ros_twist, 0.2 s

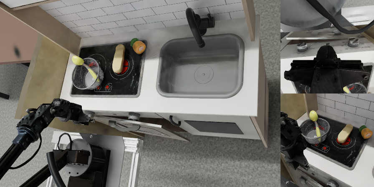R 109 16 68, 6 4 -100, 11 99 5, 0. Camera -17 -503 700, 27 46 -84, 11 -89 -45

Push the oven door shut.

twist: {linear: {x: 0.009, y: 0.005, z: -0.132}, angular: {x: -0.08, y: 0.03, z: 0.08}}
gripper: {position: 0.000}
